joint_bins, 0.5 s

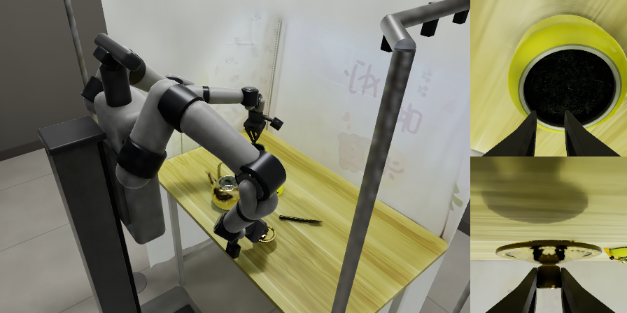R joints -55 57 -121 -108 -107 36 -44, 310 -184 60, 74 5 -67, -6 100 0, 18. L joints -45 15 -39 -63 -34 56 -77, 568 189 118, 0 0 -100, -85 -52 0, 22. Camera -281 -845 945, 48 67 -56, 81 -59 0

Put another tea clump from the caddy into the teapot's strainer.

128 128 128 128 128 128 128 0 139 131 129 116 134 153 140 68
